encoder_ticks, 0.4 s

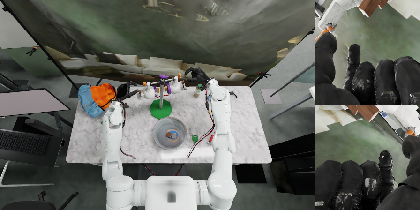R joints -33 -67 69 -49 -3 -21 32, 666 -146 446, -18 97 -16, -98 -19 -2, 27, tips -24 -147 181, -18 -174 176, -14 -128 91, -2 -131 77, 6 -133 70. L joints 70 -68 -91 -102 23 7 -22, 585 180 444, 27 -96 -12, 96 27 1, 26, tips -33 146 195, -16 169 191, -29 126 96, -17 127 82, -2 122 75. Camera 47 55 1313, 43 -1 -90, -1 -100 0
1668,1289,2833,1489,2019,1811,2408,27,-24,-147,181,-18,-174,176,-14,-128,91,-2,-131,77,6,-133,70,2841,1277,1007,888,2312,2126,1798,26,-33,146,195,-16,169,191,-29,126,96,-17,127,82,-2,122,75

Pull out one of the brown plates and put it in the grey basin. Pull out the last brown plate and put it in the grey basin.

1736,1293,2769,1618,1932,1693,2415,28,-24,-148,181,-18,-173,175,-14,-128,91,-2,-131,77,6,-133,70,2852,1347,1019,933,2337,2051,1767,29,-32,147,195,-15,168,191,-29,126,96,-17,127,82,-2,122,75
